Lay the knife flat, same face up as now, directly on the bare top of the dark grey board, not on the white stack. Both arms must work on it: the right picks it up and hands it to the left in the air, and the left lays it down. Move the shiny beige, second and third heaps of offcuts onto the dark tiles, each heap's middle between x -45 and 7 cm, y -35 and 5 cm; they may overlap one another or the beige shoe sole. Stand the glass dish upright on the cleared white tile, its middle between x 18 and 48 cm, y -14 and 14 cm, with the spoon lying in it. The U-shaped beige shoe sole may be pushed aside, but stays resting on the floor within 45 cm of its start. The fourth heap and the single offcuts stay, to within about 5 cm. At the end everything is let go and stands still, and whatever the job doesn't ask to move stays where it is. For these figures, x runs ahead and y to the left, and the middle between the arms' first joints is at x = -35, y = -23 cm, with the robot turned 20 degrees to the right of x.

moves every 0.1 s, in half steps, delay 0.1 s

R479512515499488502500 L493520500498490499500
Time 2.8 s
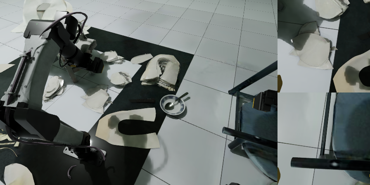C550 R617602317518588544594497467094 L446601372513589544595502468094

R457524531498476503500 L487542500498482499500
R428544557495458504500 L482570504496464499500
R409556572492446507500 L478584506494450498500
R393562580491436508500 L470604513488434499492
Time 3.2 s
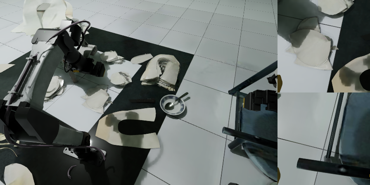C550 R608608324509590543599498485094 L444613373509590542598500480094

R383562580492432511500 L470622517483424500492
R378548584497428510500 L467622515486416502481
R376536587500426510500 L464620515492412504485
R373538585500424513489 L462606511498418506481
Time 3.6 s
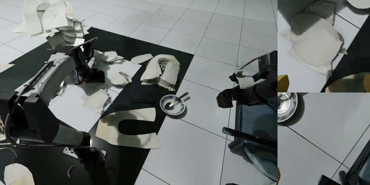C550 R590619338490592537598503521094 L441635376495594534599500517073

R370534588503424512489 L463596510502426507487
R370534585507424515487 L470568510506442505494
R368534584508422516491 L477544511509458504500
R369536583511422518488 L486516509509474504500
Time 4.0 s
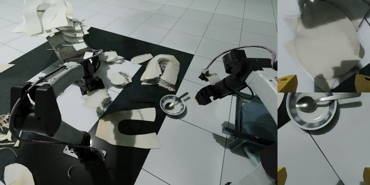C550 R573628350474593527585509552078 L437647377484594531590501544060

R367536583516422519492 L489506504506486505500
R365536579521422523488 L493502502504492505500
R364536576522422524491 L495500504502496504500
R365538572524422525487 L496498505
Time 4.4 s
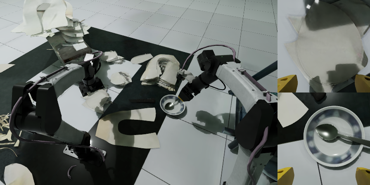C550 R551639365456589516554512583060 L436649378482593531586500551060

R365542565525424526491 L496498505
R378546551523430527500 L496498505
R390546541521438525500 L496498505
R419528529521454523500 L496498505
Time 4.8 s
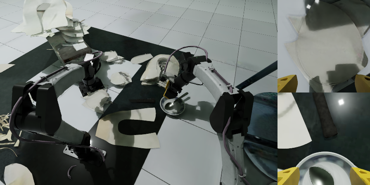C550 R535649375445583507525508596052 L436649378482593531586500551060

R441514519520466520500 L498498503
R463492510515478516500 L498498503
R474482508510486513500
R476486505507492510500
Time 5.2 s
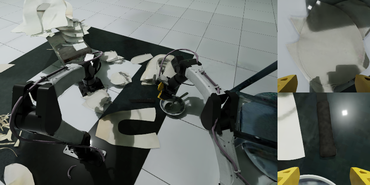C550 R528654378440580504510503600052 L435649378480593531586501552060

R480492500504494508500
R481496499502496507500
R484496495500496507500
R483496493498496506500
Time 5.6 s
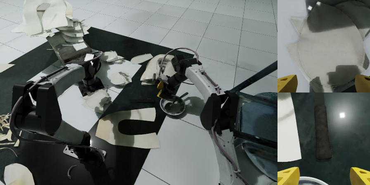C550 R528653379439579505508500600052 L435649378480593532586501552060

R483496493498496506500
R484494495498496506500
R484494495498496506500
R482494497500496507500
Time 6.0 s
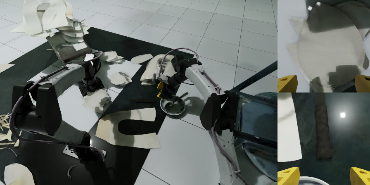C550 R528653378439579504508501600052 L435649378480593532586501552060

R481494499501496506500
R482496497500496507500
R482494497500496507500
R482494497500496507500
R482496497501496506500
R482494497501496506500
R482496497501496506500
R482496497501496506500
R482496497501496506500
R482496497501496506500
R482496497501496506500
R485496497500496507500
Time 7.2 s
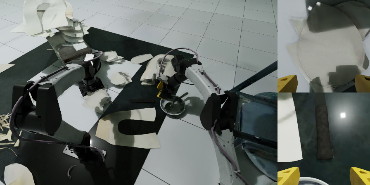C550 R527653378438579504508501600052 L435649378480593532586501552060

R490496497
R496498499
hold
hold
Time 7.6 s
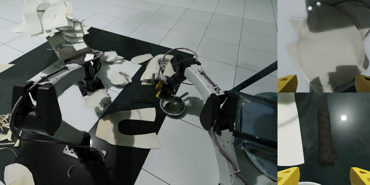C550 R526652378437577503507501600052 L435649378480593532586501552060

hold
R491532498496500499500 L495508526502500497500
R482562497491502498500 L489516552503500492500
R475592494489502494500 L474550575498500489514
R469608492488504493500 L462570591493502485514
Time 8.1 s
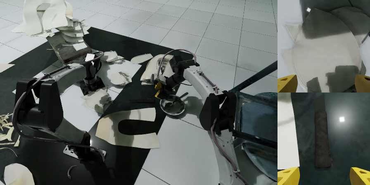C550 R524656379436577505506499600052 L435652383481592533585499552064

R474596491488504493500 L449564606501510496517
R482580491489506492500 L440548615510516507511
R491558496492506494500 L443522604518520513505
R496548495492508494500 L447510588515520516500
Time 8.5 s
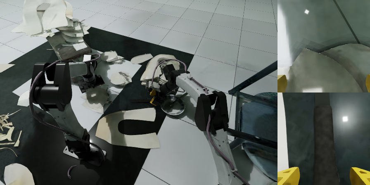C550 R518669379436577502505501600052 L425665403481590538587497550084

R499542494492506494500 L465526544504516511500
R499540494492506494500 L476546512497510508500
R498540496493506492500 L488536496495506504500
R499540494493506492500 L494526491493504500500
